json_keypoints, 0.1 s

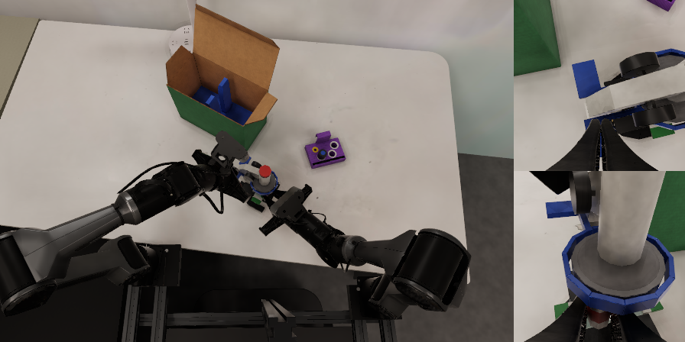R 203 -1 89, 59 70 -40, 77 -64 0, 16. L 230 85 149, 43 -31 -85, -59 -81 0, 0. Camera -23 2 878, 34 4 -94, 12 -99 0
{"right": {"points": [132.7, -85.4, 136.6, 189.7, 10.4, 88.9, 217.1, -12.5, 88.8]}, "left": {"points": [179.1, 122.8, 251.2, 224.5, 77.3, 149.3, 236.3, 93.4, 149.4]}}

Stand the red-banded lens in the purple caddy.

{"right": {"points": [142.1, -97.1, 137.2, 197.9, -1.7, 89.5, 214.2, -13.4, 89.4]}, "left": {"points": [179.0, 122.5, 251.3, 224.4, 77.1, 149.4, 236.2, 93.2, 149.4]}}
